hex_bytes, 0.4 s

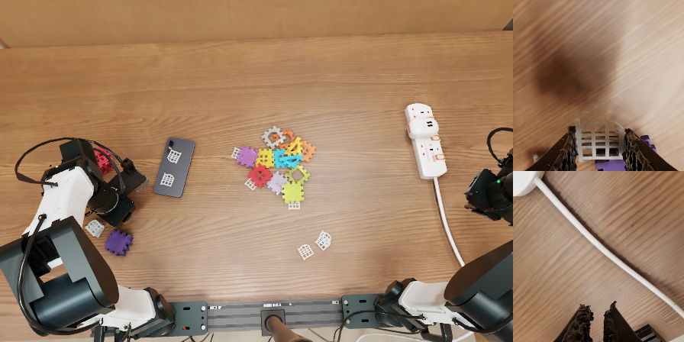R 451 764 187, -1 100 -1, 77 0 -64, 6. L -330 860 195, 1 100 -5, 82 -4 -58, 27. Camera 908, -1 94 33, 100 1 0

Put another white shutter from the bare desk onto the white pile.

800800800800800800F155BF6E280880C7F983CBCA
